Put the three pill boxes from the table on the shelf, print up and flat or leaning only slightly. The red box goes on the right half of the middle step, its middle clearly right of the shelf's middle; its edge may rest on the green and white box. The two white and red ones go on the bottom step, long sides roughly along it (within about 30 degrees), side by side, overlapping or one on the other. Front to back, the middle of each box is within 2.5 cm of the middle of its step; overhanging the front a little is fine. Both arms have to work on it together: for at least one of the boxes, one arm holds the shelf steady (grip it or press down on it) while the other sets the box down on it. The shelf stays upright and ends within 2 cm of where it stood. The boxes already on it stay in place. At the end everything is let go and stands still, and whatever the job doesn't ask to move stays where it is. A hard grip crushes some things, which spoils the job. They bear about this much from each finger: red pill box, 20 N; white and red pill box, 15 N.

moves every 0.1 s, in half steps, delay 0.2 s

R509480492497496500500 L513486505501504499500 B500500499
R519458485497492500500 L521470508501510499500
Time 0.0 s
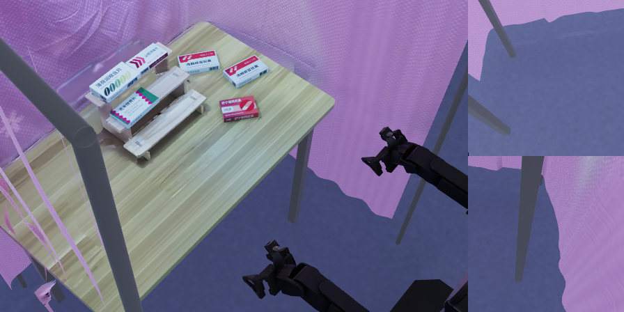C553 R609866530445553565568483571099e699843452 L514868430433555550567517572099e595843345

R532426478500486503500 L541442514503516497500
R547414480500484500500 L553428515503520497500
R550406480501486499500 L560414520506524500500
R543402475500484503500 L565410521507526499500
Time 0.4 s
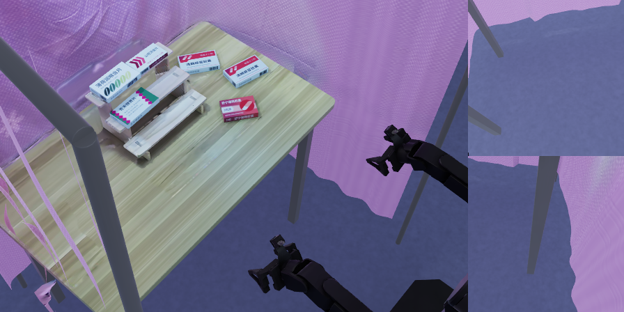C553 R612860524441556557562487577099e704842452 L520863432439557555573514566099e595843343

R540402473500484503500 L570404521506528497500
R546406476501484499500 L573400521504530499500
R542406474501484501500 L574394526507530499500
R544408474501484501500 L573392527507530499500
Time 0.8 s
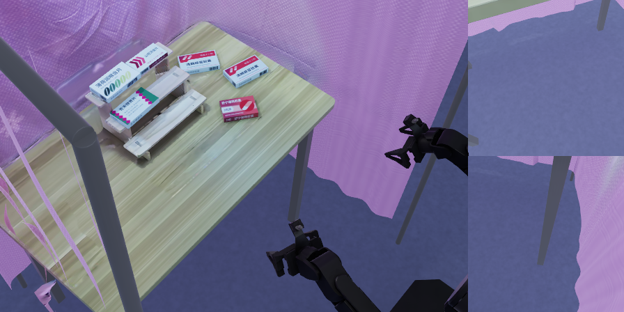C553 R620844518435559547553491584099e715838455 L534848437454559566585508552099e594842341

R544410471500484500500 L569386531508530500500
R546410473501484499500 L567380533510530502500
R542408471503484500500 L569384531510530502500
R544412471501484499500 L573388530510530499500
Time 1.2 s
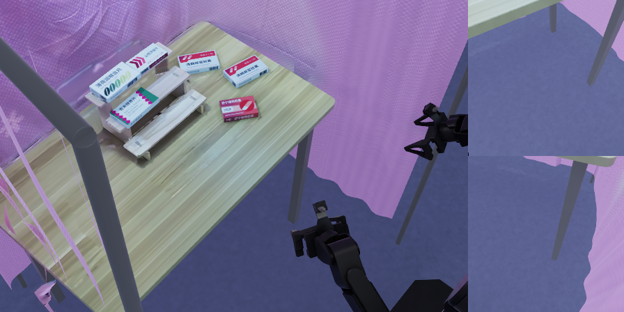C553 R628828512429561536542496590099e724833459 L550831442474561575595502532099e590841343

R526444484503490500500 L542426521508518503500
R513476502507498499500e521478513 L512460513508506506500e473488506
R503496500e511490506 L504492504e483492494
R503502497 L504496499
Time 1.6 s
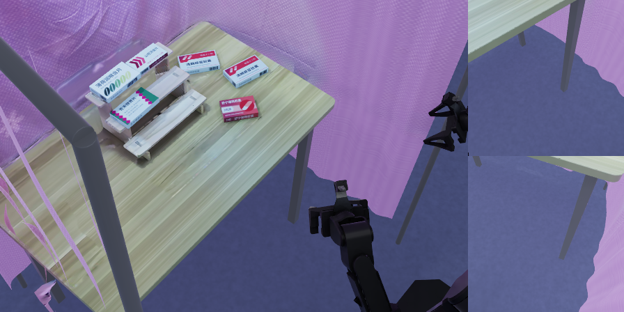C553 R634815507426561529533496594099e731827465 L560816445486559580599500517099e583840350

R503500497 L497492497
R503500497 L499492499
L499492499
L499494499
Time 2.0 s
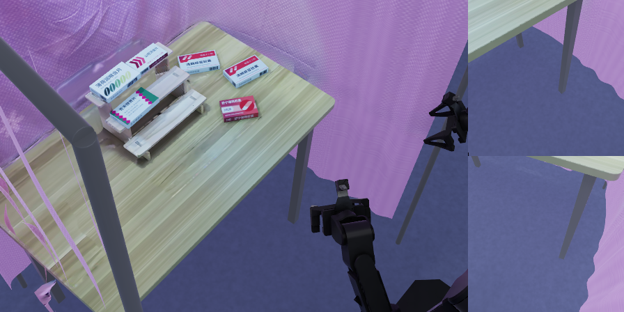C553 R635815508427561529534496594099e731826465 L561816446487558580599500516099e582839349

L500494500
L500496500
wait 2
B504502500
B509505500
B513507500
B516510500
B518511500
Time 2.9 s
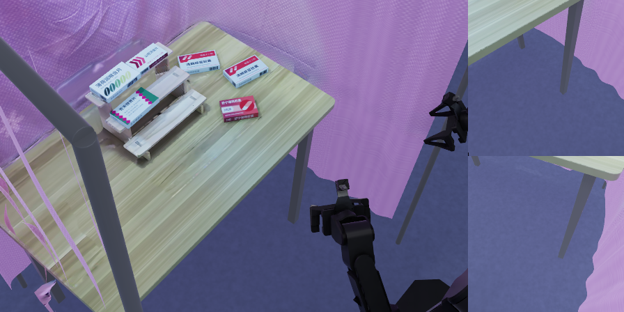C553 R634815508427561529534496594099e731826465 L560815446487558581599500516099e581839349

B518511500
B518511500
B518511500
B518511500
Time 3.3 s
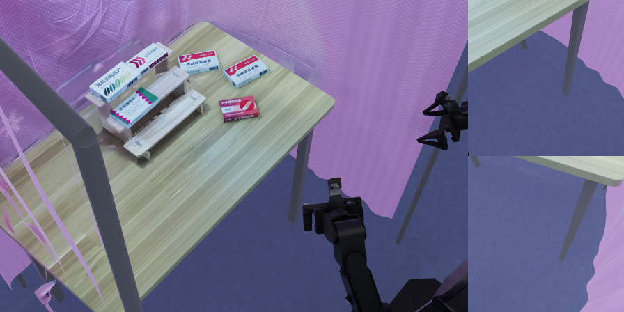C553 R630815509427562529534496594099e727826466 L556815447487558581599500516099e577839350

B518511500
B518510500
B518510500
B518510500
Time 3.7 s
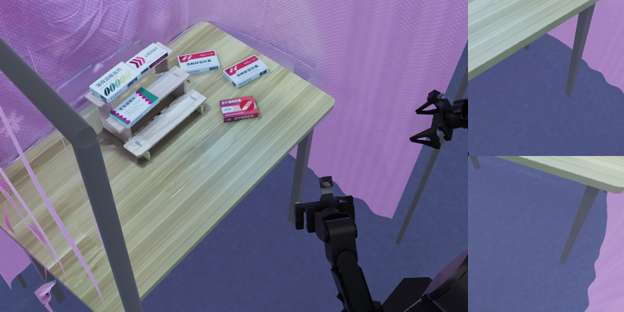C553 R625815510427562529534496594099e722826467 L551815448487558581599500516099e572839351

B518511500
B518511500
B518511500
B518511500
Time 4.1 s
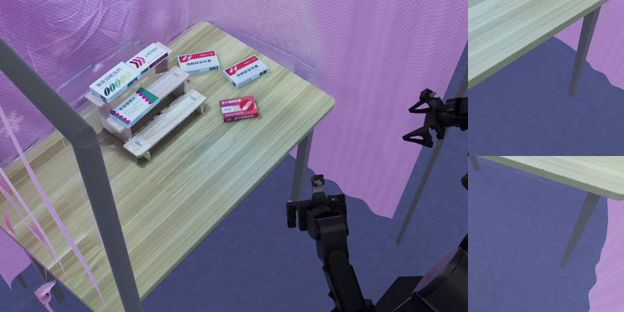C553 R620815511427562529534496594099e717826469 L546815450487558581599500516099e567839352

B518511500
B517511500
B517511500
B518511500
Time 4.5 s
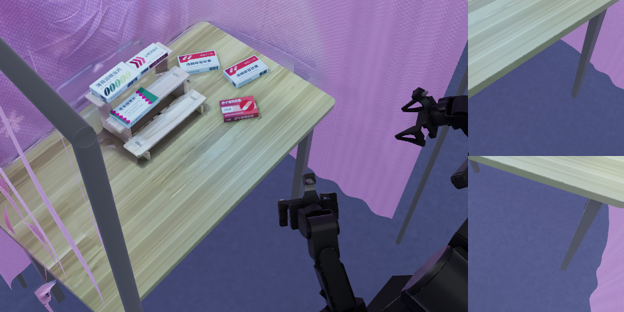C553 R615815512427562529534496594099e712826470 L541815451487558581599500516099e562839353

B518510500
B518510500
B518510500
B518511500
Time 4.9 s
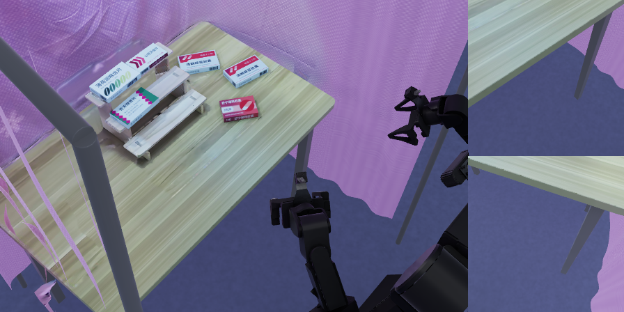C553 R610815513427562529534496594099e707826471 L536815452487558581599500516099e557839354

B518511500
B518511500
B518511500
B518511500
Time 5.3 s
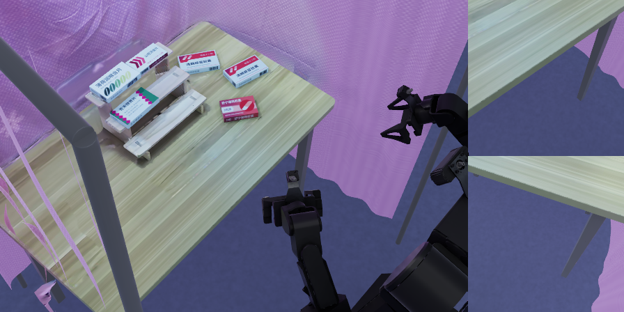C553 R606815514427562529534496594099e703826472 L532815453487558581599500516099e553839356

B518511500
B518511500
B518511500
B518511500
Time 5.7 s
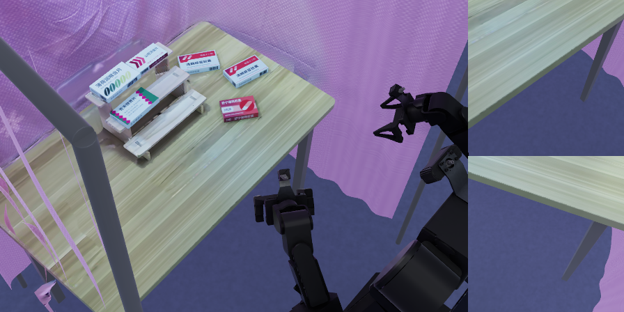C553 R601815515427562529534496594099e698826473 L527815454487558581599500516099e548839357

B518510500
B518510500
B518510500
B518511500
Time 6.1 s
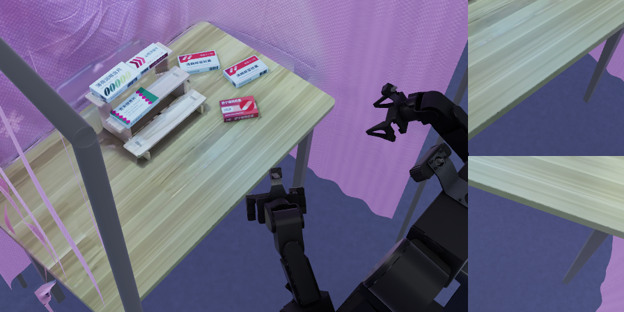C553 R596815516427562529534496594099e693826474 L522815455487558581599500516099e543839358

B518511500
B518511500
B518511500
B517511500
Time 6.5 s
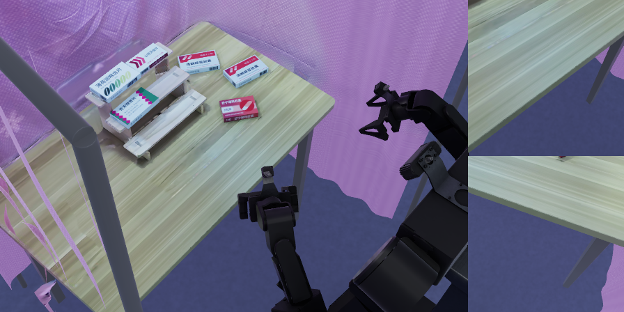C553 R592815517427562529534496594099e689826475 L518815456487558581599500516099e539839359

B517511500
B517511500
B518511500
B518510500
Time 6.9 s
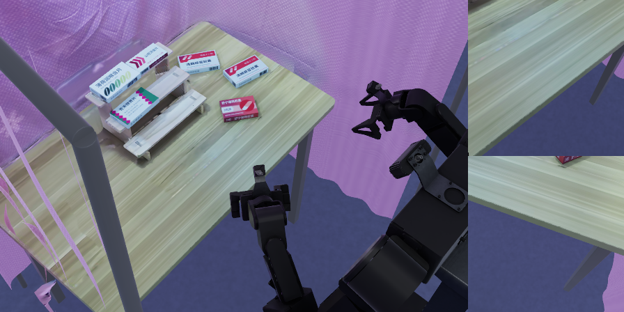C553 R587815518427562529534496594099e684826476 L513815457487558581599500516099e534839360

B518510500
B519508503
B519506507
B520504511
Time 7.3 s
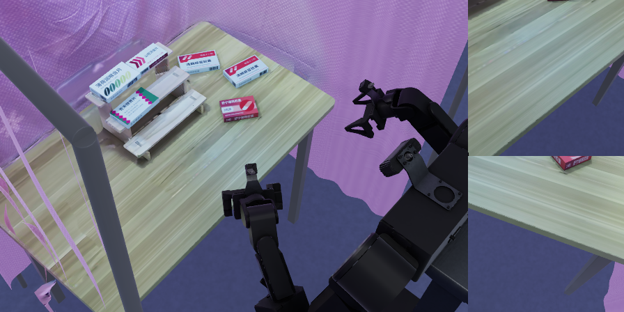C553 R582815520427562529534496594099e678826478 L508815458487558581599500516099e529839361

B520502512
B520501513
B520501513
B520501513
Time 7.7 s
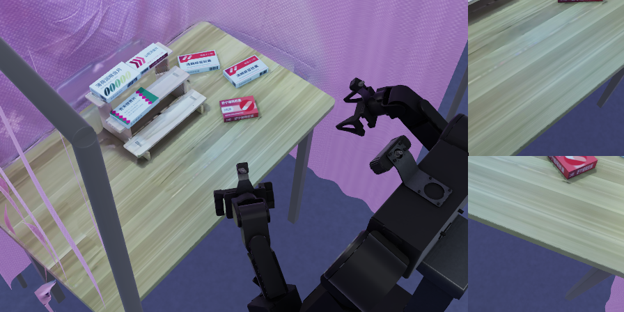C553 R575815521426562528532496595099e673826481 L502815459485558580598500518099e525839362

B520501513
B520501513
B520501513
B521501513
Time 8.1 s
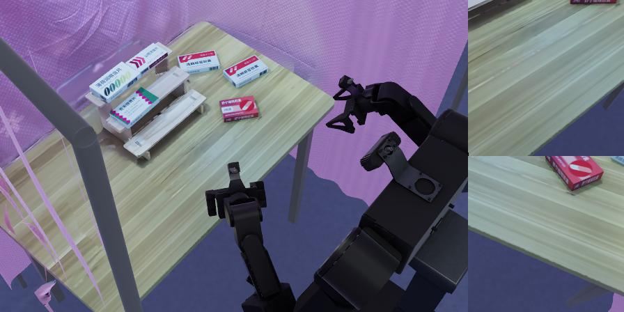C553 R568815524426562526530496595099e667826486 L497815459483558580598500521099e522839363

B521501513
B521501513
B521501513
B520501512
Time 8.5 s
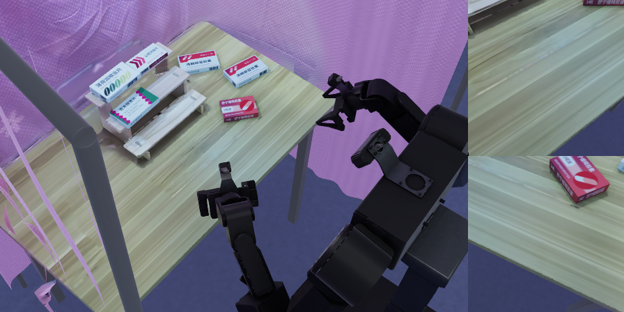C553 R561815526425562524527496596099e661826490 L492815459481558579597500523099e519839364

B520501513
B520501513
B520501513
B520501513
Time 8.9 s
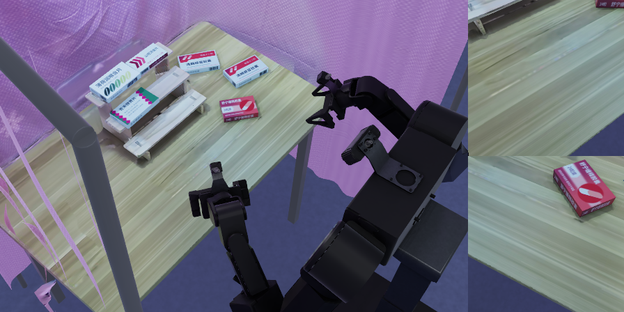C553 R554815527424562522525496597099e654826495 L486815459479558579597500526099e516839364

B520501513
B520501513
B520501513
B521501513
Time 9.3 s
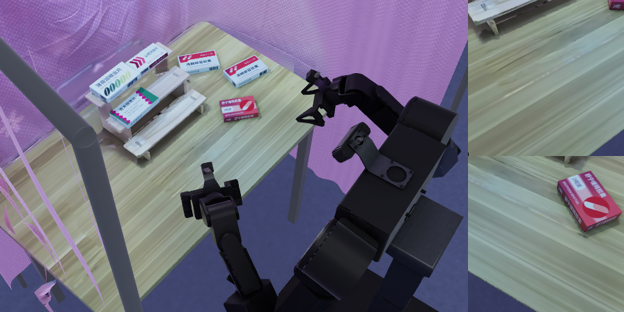C553 R547815529424562520522496597099e648826499 L481815459477558578596500528099e513839365

B521501513
B521501513
B521501513
B520501513
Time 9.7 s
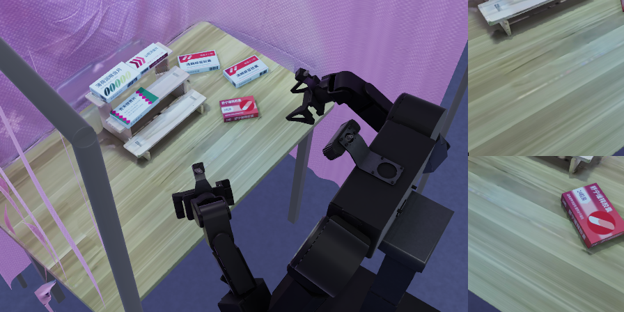C553 R539815530423562518520496598099e641826503 L475815459475558578595500531099e510839366

B520501512
B520501512
B520501513
B520501513
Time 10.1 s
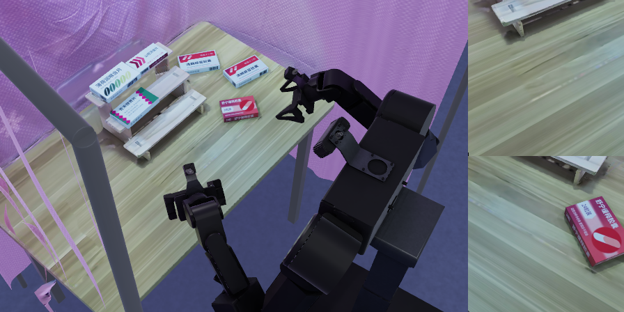C553 R532815532423562516517496598099e635826507 L470815458473558577594500533099e507839366

B521500513
B521500513
B521500513
B521501513
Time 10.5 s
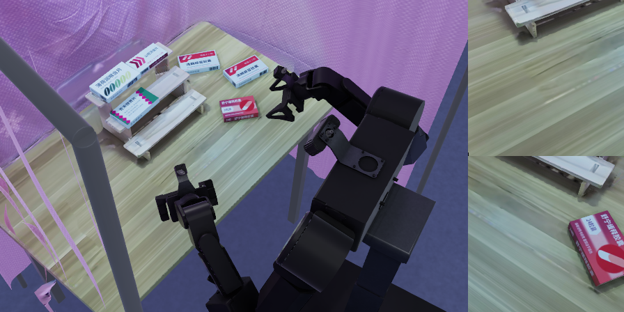C553 R526815532422562514515496599099e629826510 L465815458471558576594500535099e505839366

B520501513
B520501513
B520501513
B520501513
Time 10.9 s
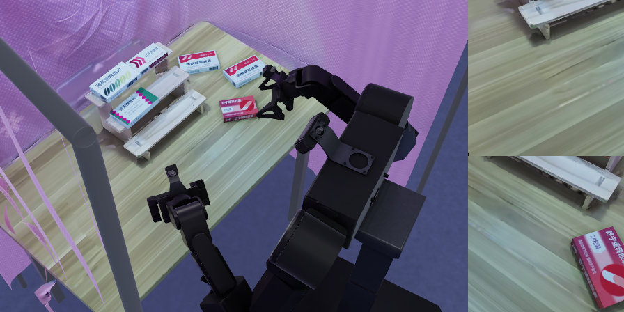C553 R517815533422562512512496599099e621826514 L459815457469558575592500538099e501839367

B521501513
B521501512
B521501512
B520501513
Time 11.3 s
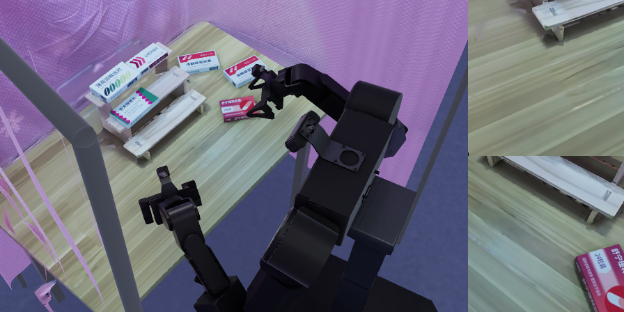C553 R510815534422562510509496599099e614826518 L454815456467558575591500540099e498839367

B520500513
B520500513
B520500513
B521501513
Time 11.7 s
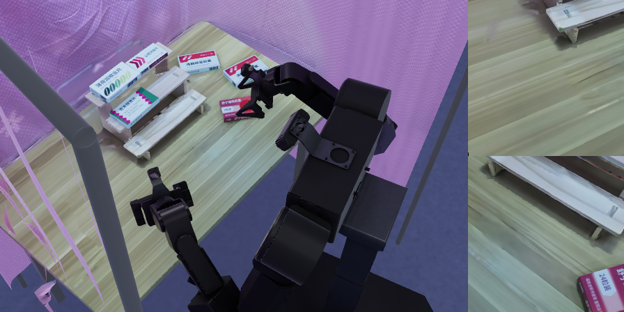C553 R503815534422562508507496600099e607826521 L448815455465558574590500543099e495839367

B521501513
B521501513
B521501513
B520501513
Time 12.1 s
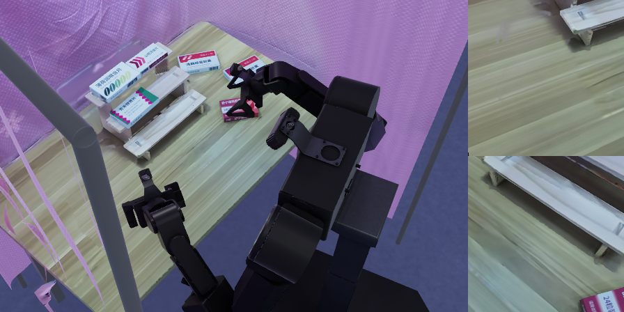C553 R495815535421562506504496600099e600826524 L443815454463558573589500545099e492839367

B520501513
B520500513
B520500513
B521500512
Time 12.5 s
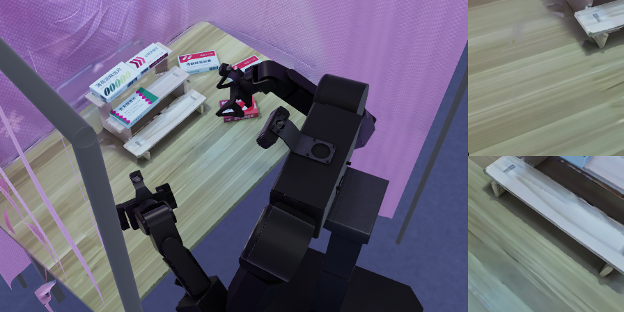C553 R488815535421562504501496600099e593826526 L438815453461558572588500548099e489839367

B521501512
B521501513
B521501513
B520501513
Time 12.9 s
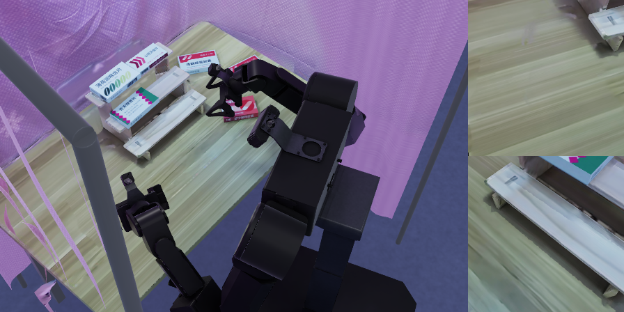C553 R481815535421562502499496600099e587826529 L433815451459558571587500550099e487839368

B520500513
B520500513
B520500513
B521501513
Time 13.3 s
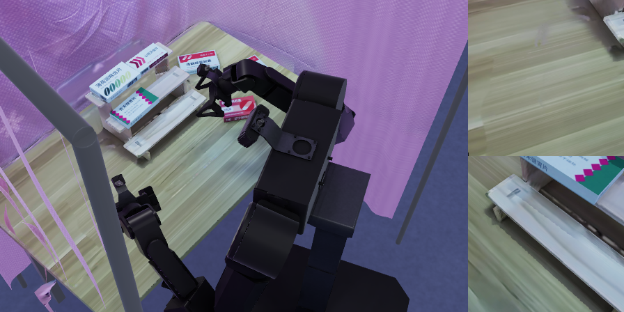C553 R473815534421562500496496600099e578826531 L427815450457558570585500552099e483839367

B521501512
B521501512
B521501513
B521500513
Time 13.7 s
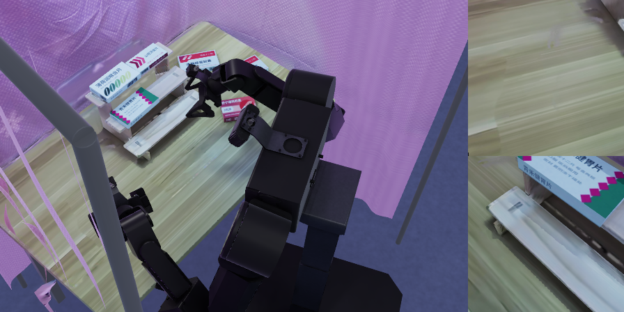C553 R465815534421562498494496600099e571826534 L422815448455558569584500554099e480839367

B515500509
B511500506
B506500502
hold
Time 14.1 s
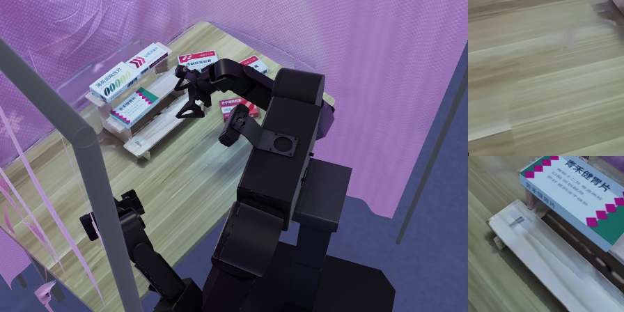C553 R459815533421562496491496600099e565826535 L417815446454558567583500556099e477839367

hold
hold
R506504519501500496500 L504506524497508499493
R515508537501500489500 L510512547496518499493
R522514564502500482500 L512518566493524498483e449480505
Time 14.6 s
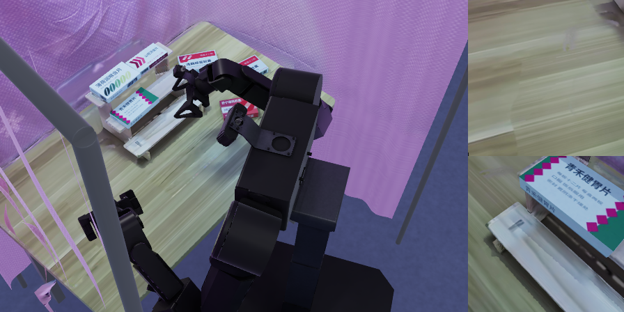C553 R458815533421562495491496599099e564825537 L417815447454558567583501556098e476839367

R525522580502500480500e537422566 L509522571492526496487e443476507
R522522573502502480500e538422561 L509524558491524499494
R527526573505502477500 L502526550490520497487
R521524569500500481500 L510528560490522495487e452478514
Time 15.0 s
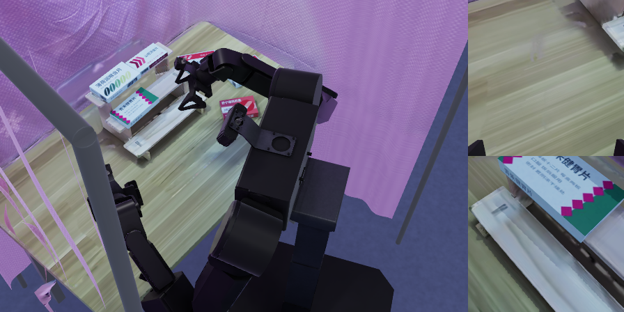C553 R461816543427568495488495599099e567817545 L420816459465559573591502541078e468836370

R523528574499500479500e517432543 L507524563492522496493e444472517
R523524585501502478500e512420549 L509524563491524499485
R522528583502500476500 L507530559489524498485
R520534578501502477500 L509528564490524497493
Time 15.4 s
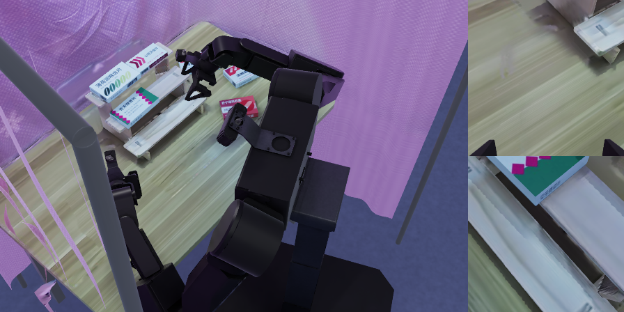C553 R465820556436577494485495599099e571805553 L422820471478563575596503526061e459832374

R513524557499502484500 L507516551495516497500
R509516558499502485495e491450529 L508518548494516496486e462474524
R511516568501500485495e484442533 L510524556492520496486e455468528
R516522583504500480500 L506526561489524499493
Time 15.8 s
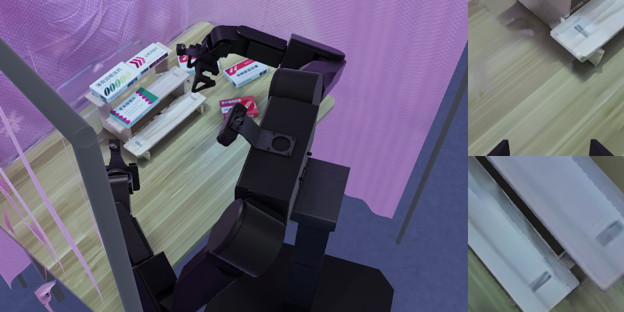C553 R468826567447584494483497599098e570794560 L424823481489566574599503512045e452828380

R508516561500504487500 L504520543495516497500
R505518559499504485500 L508522548494514496486
R507524563501498483500 L512524555492520496486
R507520584501502483500 L511522570491524499493
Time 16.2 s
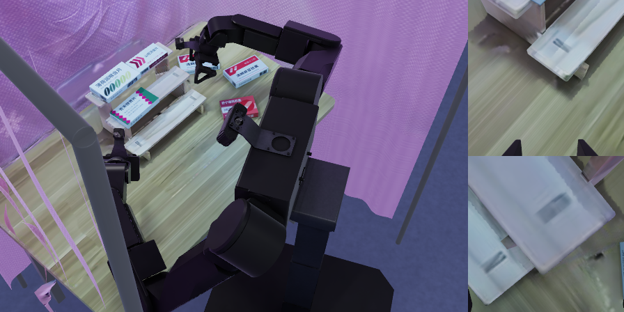C553 R470830579456590495481496598094e566786565 L426826490499569573600503498030e445823386

R509514564500506487500e470470518 L506514549493516498500e471468544
R507520563499506485500e465476516 L505522545492514496489
R510524568502500480500 L507528552491520499489
R500520580501504485500 L507528563490520497495
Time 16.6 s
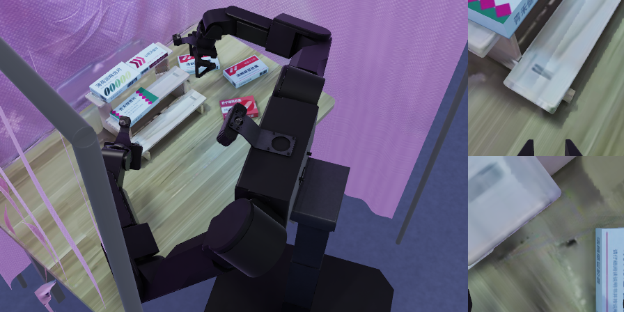C553 R471834590466594494478498598094e559783568 L428829501510571570598502483016e440818396

R502524554499506490500 L509516552493514498500
R501530540497506491500 L504526537495506497496
R505524539500502487500e458488508 L501534529495504497500
R496514537499504492500e457484510 L498538526494502500500
